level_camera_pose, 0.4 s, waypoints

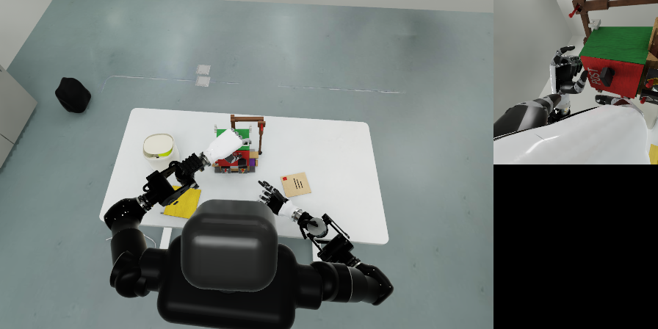R 54 992 448, -55 -52 65, -30 85 43, 42, tips -25 130 203, -32 187 214, -39 127 163, -60 130 156, -82 134 150. L -13 925 550, 65 75 14, 58 -60 55, 55, tips 28 106 189, 28 194 198, 37 127 148, 58 132 141, 79 136 135. Camera 1099, -1 88 47, 100 1 0
R513748362445448565470585543042t500500500i500500500m500500500r500500500l500500500 L497731388565575514558440555055t500500500i500500500m500500500r500500500l500500500

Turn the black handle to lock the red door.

R508746365460454579442579517048 L497732386564575513559440555059
